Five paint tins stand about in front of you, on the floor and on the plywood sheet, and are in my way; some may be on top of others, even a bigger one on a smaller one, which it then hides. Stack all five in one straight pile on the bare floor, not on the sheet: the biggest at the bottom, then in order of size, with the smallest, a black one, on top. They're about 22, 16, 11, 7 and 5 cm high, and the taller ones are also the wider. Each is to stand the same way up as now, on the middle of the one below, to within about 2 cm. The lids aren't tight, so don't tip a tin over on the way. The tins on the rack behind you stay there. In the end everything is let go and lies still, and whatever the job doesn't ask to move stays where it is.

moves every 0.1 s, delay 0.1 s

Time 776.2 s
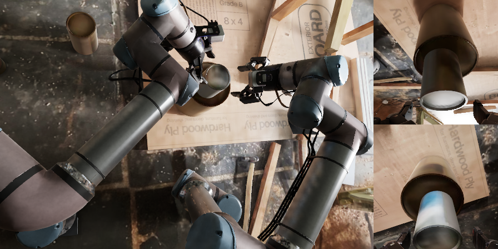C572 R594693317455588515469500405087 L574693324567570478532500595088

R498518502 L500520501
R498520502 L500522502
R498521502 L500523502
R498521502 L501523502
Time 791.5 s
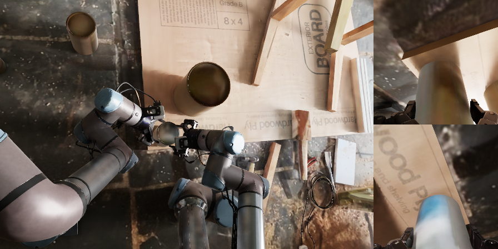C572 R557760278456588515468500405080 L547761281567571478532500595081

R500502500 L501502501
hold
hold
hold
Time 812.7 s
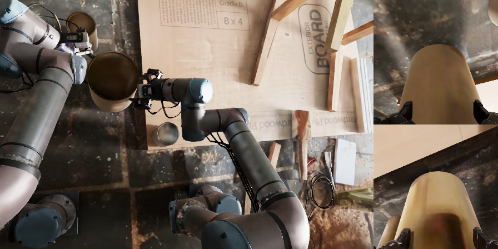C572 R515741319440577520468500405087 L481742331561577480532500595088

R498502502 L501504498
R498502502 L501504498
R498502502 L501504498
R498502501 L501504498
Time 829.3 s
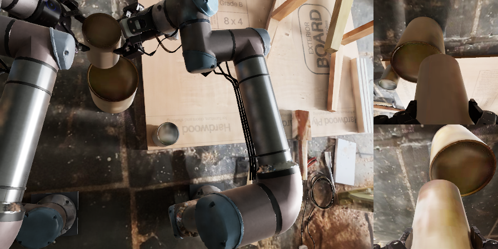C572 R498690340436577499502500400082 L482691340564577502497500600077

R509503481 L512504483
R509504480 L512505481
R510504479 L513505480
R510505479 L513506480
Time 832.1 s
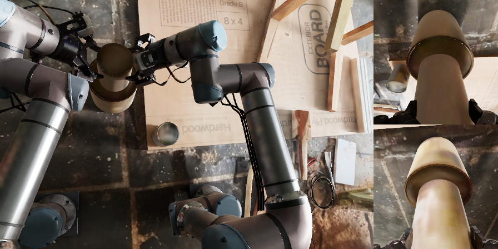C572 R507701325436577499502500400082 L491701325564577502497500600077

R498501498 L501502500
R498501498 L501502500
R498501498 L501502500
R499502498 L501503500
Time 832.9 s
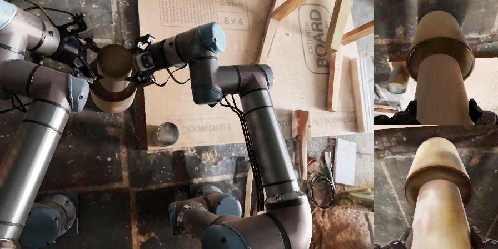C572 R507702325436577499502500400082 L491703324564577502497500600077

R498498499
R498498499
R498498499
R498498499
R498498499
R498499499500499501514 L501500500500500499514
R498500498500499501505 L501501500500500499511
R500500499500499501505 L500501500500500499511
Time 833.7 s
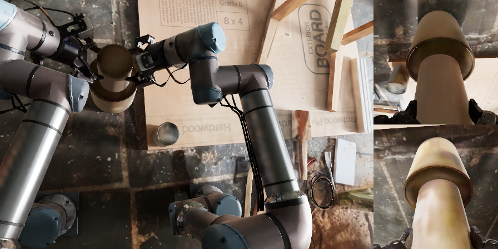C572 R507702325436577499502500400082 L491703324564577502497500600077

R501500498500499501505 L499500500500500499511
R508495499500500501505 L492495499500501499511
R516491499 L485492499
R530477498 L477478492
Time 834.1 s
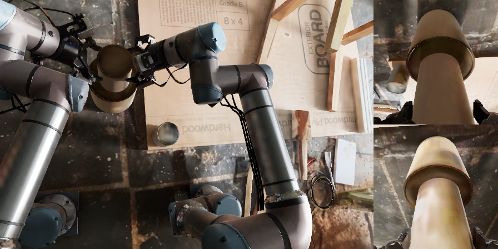C572 R507702325436577498503500400087 L491703324565576502497500600088

R543464496 L471464487
R548453493 L484452471
R550446489 L498445457
R546444485 L515443446
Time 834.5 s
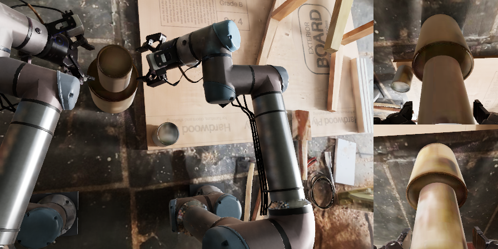C572 R515695324436577498503500400087 L485696321565576501498501600088

R542444483 L528443438
R539444481 L535444435
R529458485 L528459449
R528458484 L530460448
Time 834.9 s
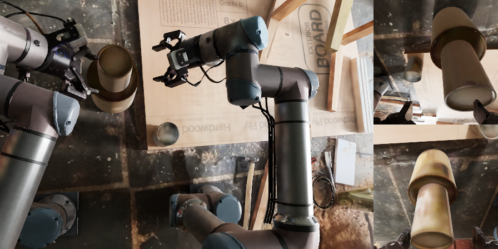C572 R526682321436577498503500400087 L491683308565576501498500600088

R528458484 L531459446
R531454483 L535455441
R533450481 L538451436
R526460485 L529461450
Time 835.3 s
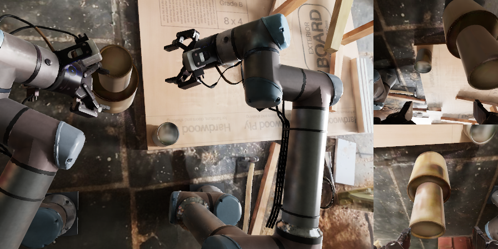C572 R533672317436576498503500400087 L499673295565576501498500600088

R527459484 L530458449
R523464486 L526464455
R522467487 L525466458
R516475490 L518474469
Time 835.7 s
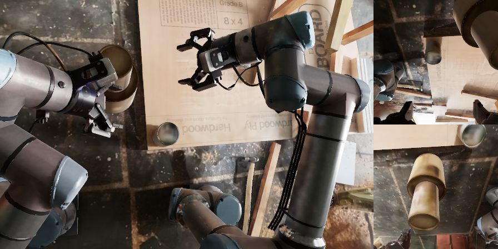C572 R539662313436576498503500400087 L506664283565576501498500600088

R511483493 L511482479
R506490496 L506489488
R503495497 L502494494
R502497498 L501497497
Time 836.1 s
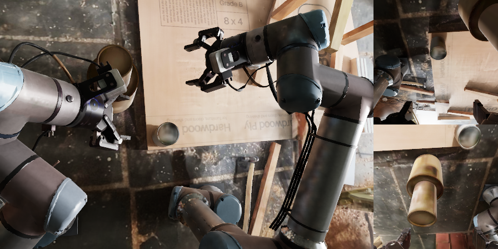C572 R542658312436576498503500400087 L510659277565576501498500600088

R501499498 L500498498
R501499499 L499498499
hold
hold
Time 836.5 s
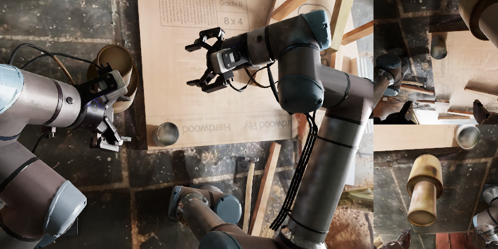C572 R542657311436576498503500400087 L510658276565576501498500600088

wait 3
R502504500
R507515500
R514533499
R523554498500500499500
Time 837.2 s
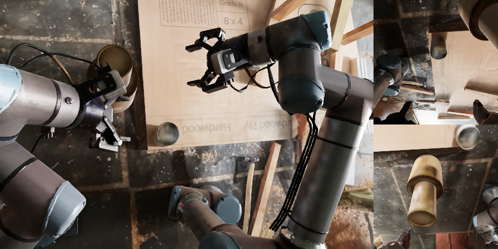C572 R543658311436577499503500400087 L509658276565576502498500600088

R531576494
R537596488
R541614480
R541627470
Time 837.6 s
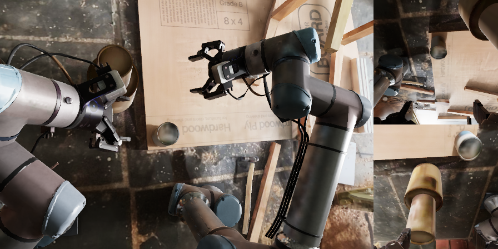C572 R550674310436577499503500400087 L509658276565576502498500600088

R531601473
R528606465
R524610458
R521619449
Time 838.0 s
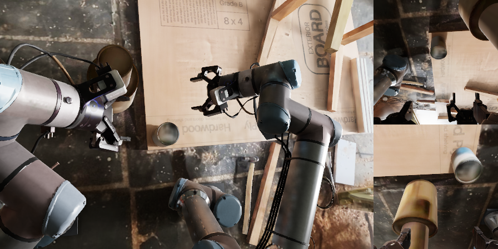C572 R558701304436577499503500400087 L509658276565576501498500600088

R515595458
R511594454
R506589452
R502586451
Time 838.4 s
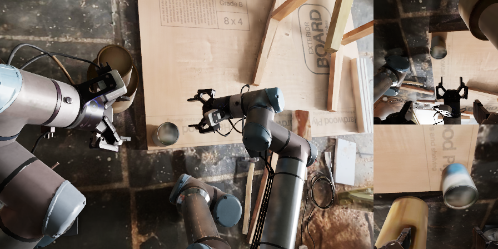C572 R563726293436577499503500400087 L510658276565576502498500600088

R499577454
R498560464
R498540475
R498523485
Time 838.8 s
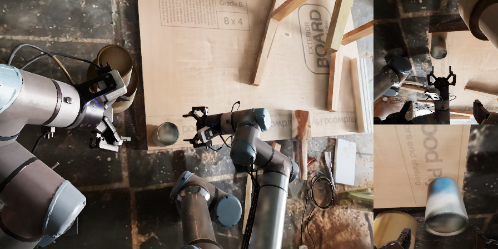C572 R563743283436577499503500400087 L510658276565576501498500600088

R499512492
R499506496
R499503498
R499502499
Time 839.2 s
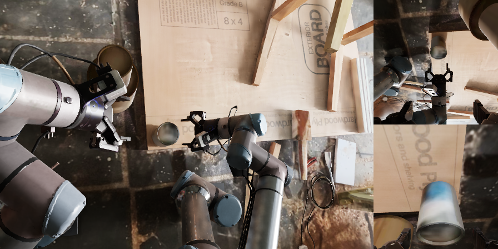C572 R563748280436577499503500400087 L510658276565576501498500600088

hold
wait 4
L502503501
L507509505
L515520512
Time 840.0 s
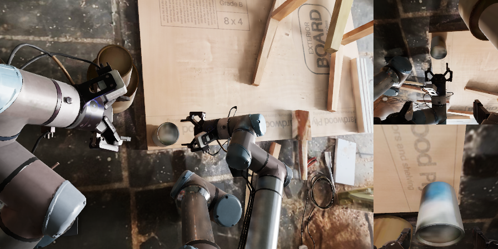C572 R562748280436577499503500400087 L510658276565576501498500600088

L525533519
L534548526
L543562529
L549575531500500501500
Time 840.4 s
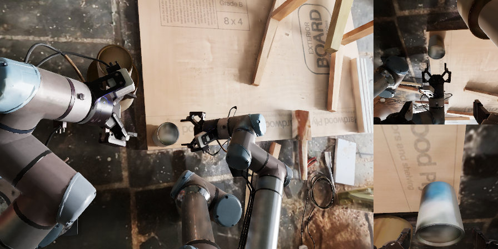C572 R562748280436577499503500400087 L515665280565576502498500600088

L552587529
L553598525
L552606519
L549611512
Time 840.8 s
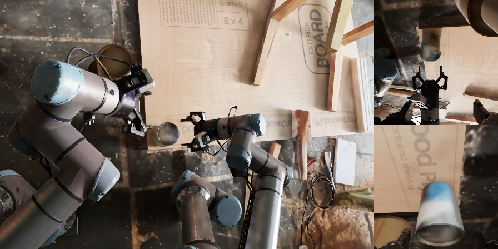C572 R562748280436577499503500400087 L527685288564576502498500600088

L544613504
L537612496
L529609489
L521603483
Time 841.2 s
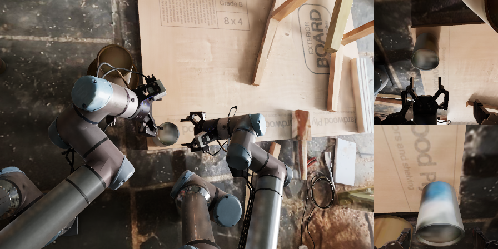C572 R562748280436577499503500400087 L538711289564577502498500600088

L514595479
L508585476
L503573476
L500560477
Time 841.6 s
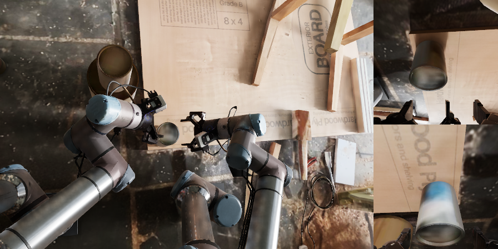C572 R562748280436577499503500400087 L542735285564577502498500600088

L498547480
L497533485
L498521490
L498512494
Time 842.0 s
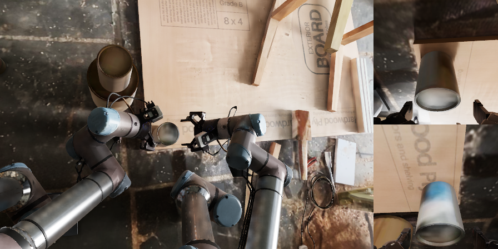C572 R562748280436577499503500400087 L542747280564577502498500600088

L499507497
L500503499
L500502499
hold
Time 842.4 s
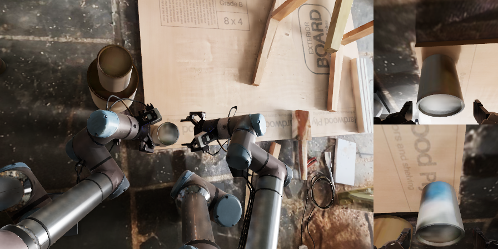C572 R562748280436577499503500400087 L542749279564577502498500600088

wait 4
R500505500 L500505500
R499511500 L500510500
R499516499 L500515500
R498520499 L501518500
R497521499 L501520500
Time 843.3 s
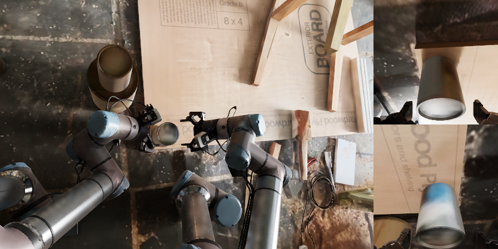C572 R562750280436577499503501400087 L542751279564577502498500600088

R497522499 L501521500
R497522499 L501521500
R497522499 L501522500
R496522499 L501522500
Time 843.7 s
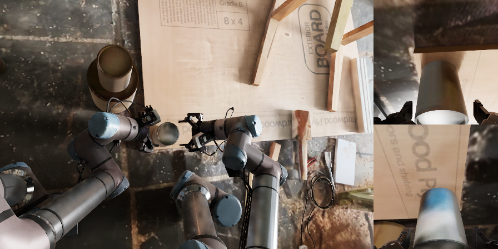C572 R562755280436577499503501400087 L542756279564577502498500600088

R496522499 L502521500
R492519499 L505519500
R489517499 L509517501
R490512499 L508512501
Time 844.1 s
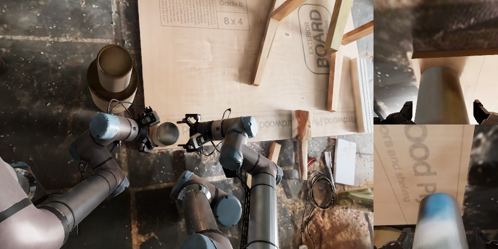C572 R561760280436577499503501400087 L543761279564577502498500600088

R489508499 L510508501
R489505499 L511504501
R490503499 L510502501
R491502499 L509500501
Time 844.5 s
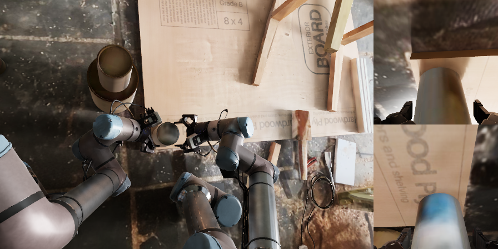C572 R559763280436577499503501400087 L545764279564577501498500600088

R494501499499500501495 L506500501500500499494
R496501499499500501495 L504499501500500499494
R497500499500500501489 L502499501500500499488
R498500500500500500489 L502498500500500499488
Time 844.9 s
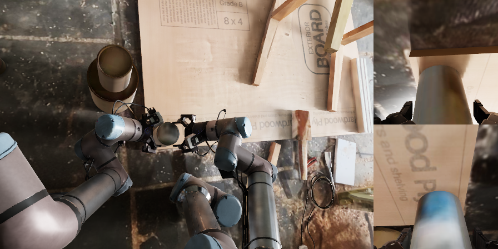C572 R557763279436577499503500400086 L546764279564577501498500600086

R499499500500500500484 L501498500500500500485
R499499500500500500486 L501498500500500500487
R499498499500500500460 L501497501500499500460
R499497499500500500460 L501496501500499500460
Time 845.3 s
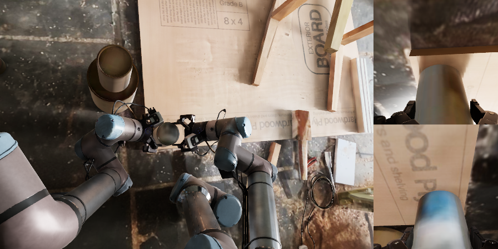C572 R557763280436577499502500400080 L546764279565576501498500600081

R499490499500500500460 L501489501500499500460
R499484499 L501483501
R499476499 L501475501
R499470499 L501469501
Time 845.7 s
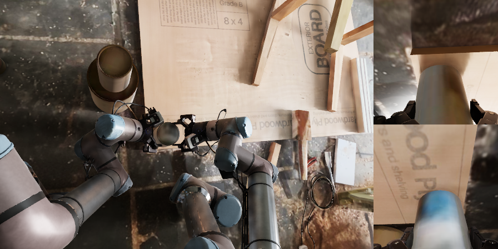C572 R557761279436577499502501400080 L546763279564576501497501600081

R499475499 L501474501
R499482500 L501480501
R499489500 L501487502
R499494500 L501492502
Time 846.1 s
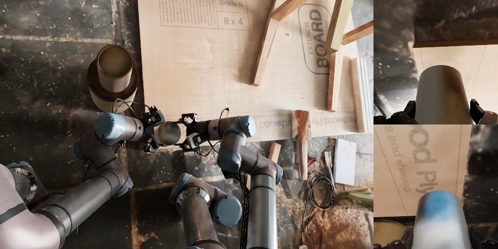C572 R557756279437577499502501400080 L546757279564577501497501600081

R499496500 L501495502
R499498500 L501496502
R499498499 L501497501
R499499499 L501497501
